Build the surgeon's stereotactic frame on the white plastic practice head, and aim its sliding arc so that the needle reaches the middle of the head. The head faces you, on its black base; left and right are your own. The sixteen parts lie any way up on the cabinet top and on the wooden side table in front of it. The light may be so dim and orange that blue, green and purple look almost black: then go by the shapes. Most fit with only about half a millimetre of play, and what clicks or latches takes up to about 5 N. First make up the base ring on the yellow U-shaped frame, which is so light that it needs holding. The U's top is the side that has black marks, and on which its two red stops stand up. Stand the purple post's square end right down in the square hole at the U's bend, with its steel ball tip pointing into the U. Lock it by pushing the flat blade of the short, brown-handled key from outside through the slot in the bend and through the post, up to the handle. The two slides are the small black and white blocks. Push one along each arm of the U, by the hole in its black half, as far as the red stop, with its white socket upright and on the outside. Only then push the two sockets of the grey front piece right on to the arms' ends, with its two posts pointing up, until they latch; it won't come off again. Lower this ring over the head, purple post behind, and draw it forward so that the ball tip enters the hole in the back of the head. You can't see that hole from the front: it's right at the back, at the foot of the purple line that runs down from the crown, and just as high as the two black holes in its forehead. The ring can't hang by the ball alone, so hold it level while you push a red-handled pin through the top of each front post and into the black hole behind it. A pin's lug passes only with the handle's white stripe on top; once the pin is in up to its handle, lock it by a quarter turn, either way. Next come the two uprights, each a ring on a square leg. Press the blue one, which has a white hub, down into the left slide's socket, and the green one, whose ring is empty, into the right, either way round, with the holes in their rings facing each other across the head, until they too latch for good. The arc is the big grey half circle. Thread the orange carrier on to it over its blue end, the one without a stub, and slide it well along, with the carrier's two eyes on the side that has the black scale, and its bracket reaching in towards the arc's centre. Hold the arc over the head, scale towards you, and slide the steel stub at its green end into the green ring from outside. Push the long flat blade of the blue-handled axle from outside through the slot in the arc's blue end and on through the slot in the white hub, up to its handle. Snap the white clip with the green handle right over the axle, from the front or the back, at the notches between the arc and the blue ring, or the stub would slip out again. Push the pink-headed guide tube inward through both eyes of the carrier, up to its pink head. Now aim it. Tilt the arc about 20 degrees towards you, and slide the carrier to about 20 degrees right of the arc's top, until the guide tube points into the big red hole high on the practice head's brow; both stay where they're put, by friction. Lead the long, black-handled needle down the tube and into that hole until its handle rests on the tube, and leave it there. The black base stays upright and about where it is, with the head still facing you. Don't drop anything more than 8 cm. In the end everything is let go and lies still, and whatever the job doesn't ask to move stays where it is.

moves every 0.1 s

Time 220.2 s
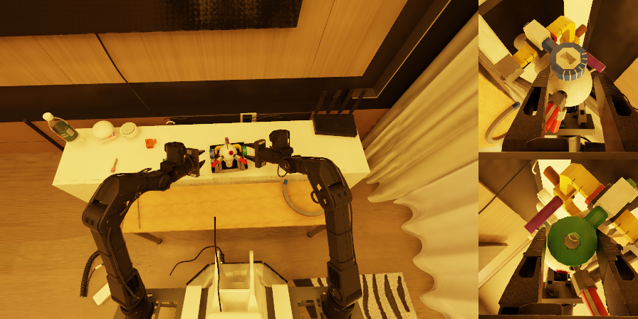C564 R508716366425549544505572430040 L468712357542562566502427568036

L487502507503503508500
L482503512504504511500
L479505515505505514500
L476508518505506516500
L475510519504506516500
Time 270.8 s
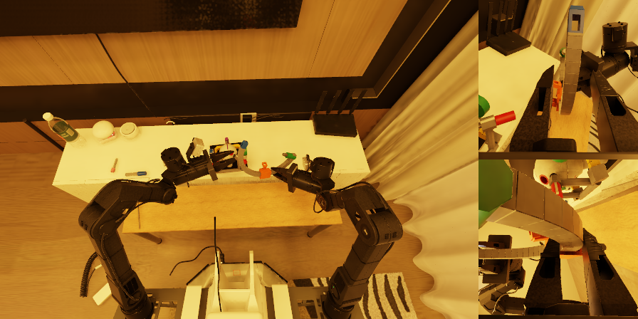C564 R533703336421536549521592466017 L499672336594493534529462412029

R497507495497501501490
R498506496
R498503498
hold
hold
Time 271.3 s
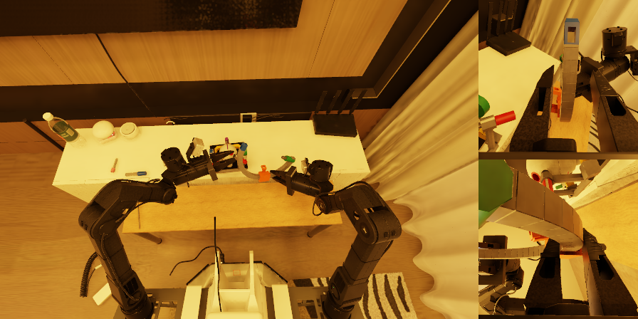C564 R533705334421537548520591463017 L499672336594493534529462412029

hold
hold
L507500502
L512500504
L514501505
L509499503
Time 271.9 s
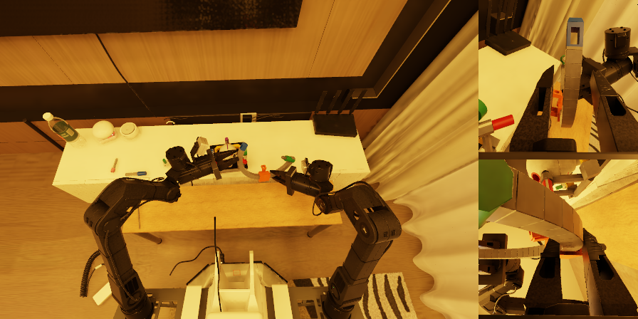C564 R533705334421537548520591463017 L502673338594494534529461413029

L507498503
L507497503
L508497503
L507498502
L507498502
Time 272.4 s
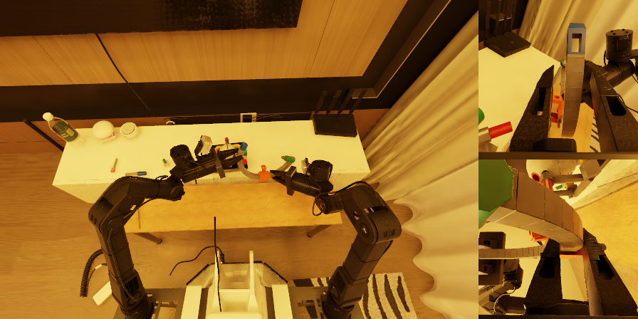C564 R533705334421537548520591463017 L505673339594494534529461413029

L507498502
L505498502500500499471
L503498501500500499471
L501498501500500500485
L501497501500500500488
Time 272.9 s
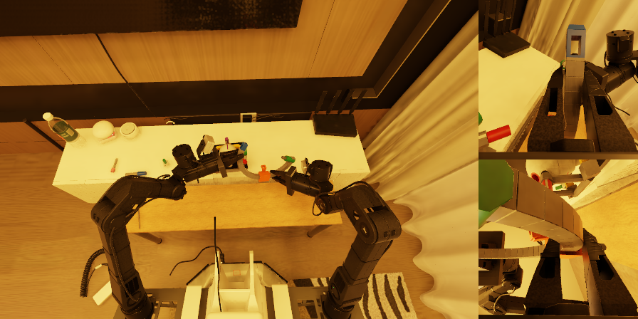C564 R533705334421537548520591463017 L506673339594494534529461413014

L501497501500500500488
L501497500501499500488
L501497500
hold
hold
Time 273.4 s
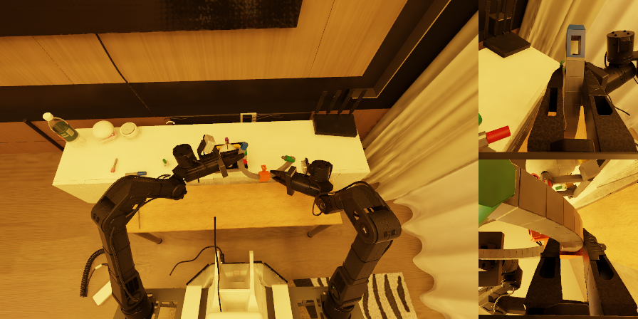C564 R533705334421537549520591463017 L507673339594494534530461413014

hold
R500499500500500500514
R500499500500500500513
R500500500500500500510
hold
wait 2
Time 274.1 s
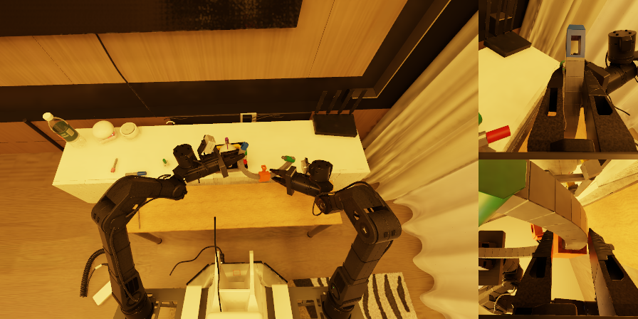C564 R533705334421537548520591463028 L507673339594494535530461413014

R506498496
R512495493
R523491488 L496507501496501501490
R532489486500500498500 L492515502491502503490
R524492492 L486524502486503506490
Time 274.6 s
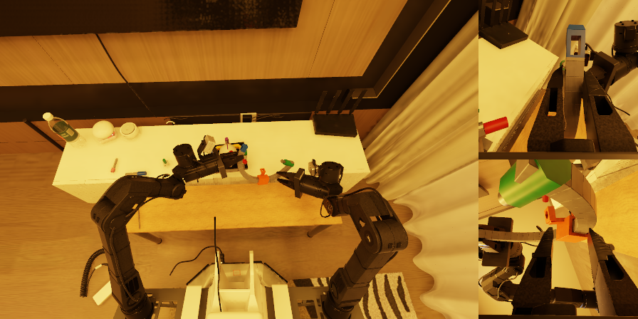C564 R539701330419537547520591464028 L506677339595499532528455415014

R513496499501503498500 L483527502483503507490
R504500499 L481524501483502506490
R502502499 L481522501483501505490
R502501500 L482521499482500505490
L482520498481500504490
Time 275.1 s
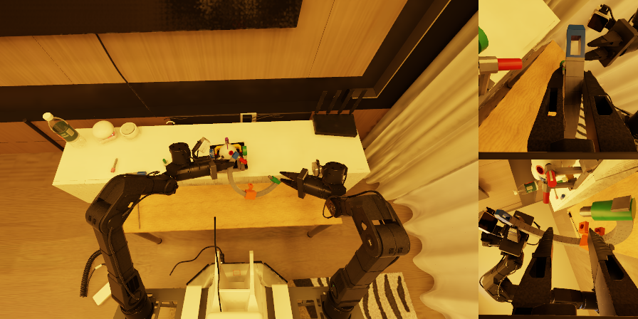C564 R541701330420537548521591464028 L498690338595518526531433433014

L483518497482500503490
L483517497482500504490
L483517496481500504490
L483515496481499503490
L484513496481498502490
